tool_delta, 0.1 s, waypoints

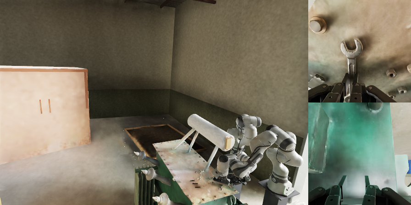R 713 1158 1350, -86 35 -38, 41 0 -91, 35. L 601 1082 1255, 15 94 31, -89 0 46, 12. Camera 1097, 0 26 97, 100 0 0

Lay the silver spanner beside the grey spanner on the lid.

R500500500501499501501 L488504476500500500488
